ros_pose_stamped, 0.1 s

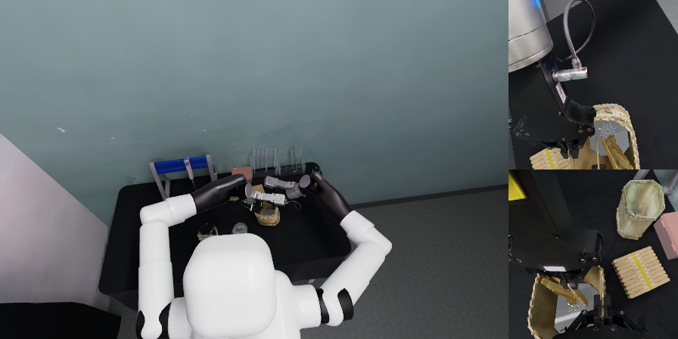R 508 -136 169, 21 64 -74, 97 -21 10, 3. L 477 -98 175, 19 -39 -90, -92 26 -30, 1. Camera -111 -24 1213, 62 -4 -79, -8 -100 -1
right_pose: {position: {x: 0.5077, y: -0.1363, z: 0.1695}, orientation: {x: -0.715, y: -0.600, z: -0.307, w: 0.187}}
right_gripper: {position: 0.0033}
left_pose: {position: {x: 0.4766, y: -0.0980, z: 0.1746}, orientation: {x: 0.570, y: -0.792, z: 0.216, w: 0.039}}
left_gripper: {position: 0.0011}

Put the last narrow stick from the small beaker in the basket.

right_pose: {position: {x: 0.5077, y: -0.1363, z: 0.1694}, orientation: {x: -0.715, y: -0.600, z: -0.306, w: 0.187}}
right_gripper: {position: 0.0000}
left_pose: {position: {x: 0.4779, y: -0.0979, z: 0.1738}, orientation: {x: 0.570, y: -0.791, z: 0.216, w: 0.038}}
left_gripper: {position: 0.0171}
